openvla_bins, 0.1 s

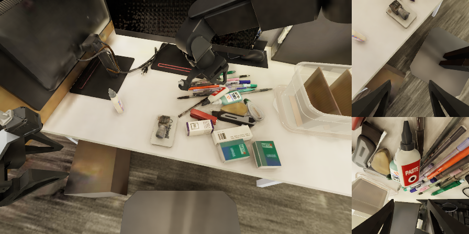R 139 -128 512, 60 36 71, -44 -60 67, 49. L -218 82 288, 43 23 88, 49 75 -44, 56. Base. Camera 461, 0 -50 -87

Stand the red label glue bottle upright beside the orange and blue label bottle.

129 130 130 128 128 127 126 128 128 128 128 128 128 146 128 128 128
